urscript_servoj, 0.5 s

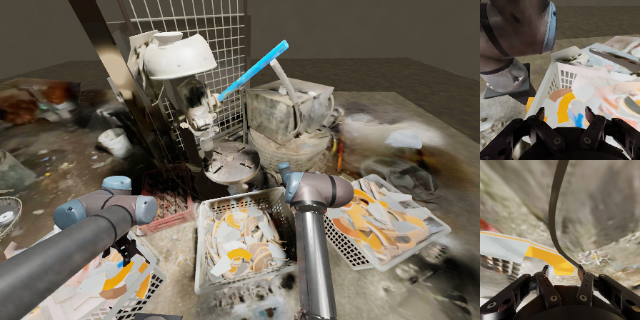R joints 85 -15 57 -103 -112 -213, 661 -333 14, -50 -34 -80, 57 -82 -1, 66. L joints 91 -97 131 -91 -80 12, 211 488 362, -53 16 -83, 25 97 3, 88. Camera 76 5 1016, 72 5 -69, 5 -100 -3
servoj([1.4825, -0.2570, 1.0005, -1.7940, -1.9582, -3.7222]) # right
rq_move(63) # right
servoj([1.5858, -1.6951, 2.2930, -1.5911, -1.3916, 0.2157]) # left
rq_move(0) # left

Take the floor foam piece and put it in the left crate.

servoj([1.4791, -0.2488, 1.0020, -1.8024, -1.9613, -3.7232]) # right
rq_move(61) # right
